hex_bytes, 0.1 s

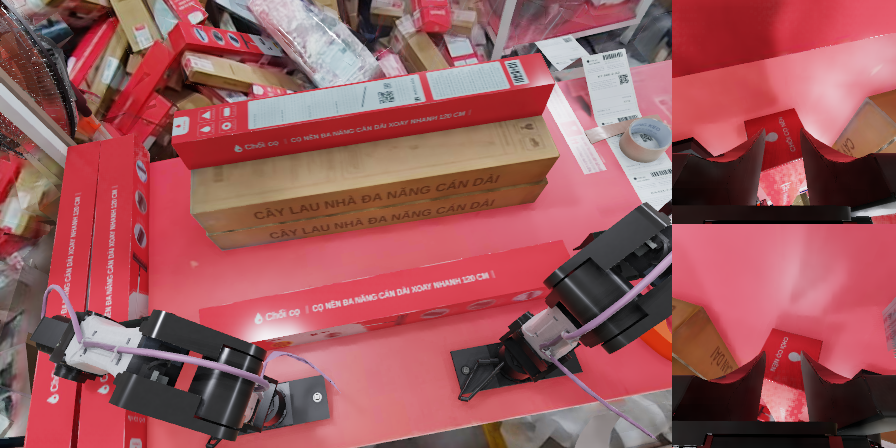R 376 790 317, -10 94 31, 15 32 -93, 40. L -366 791 196, -1 95 32, -16 -32 93, 38. Camera 853, -9 88 46, 99 10 0

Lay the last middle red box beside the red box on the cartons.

77E7FB80080C7CE8068E17678068017F07C18028F7
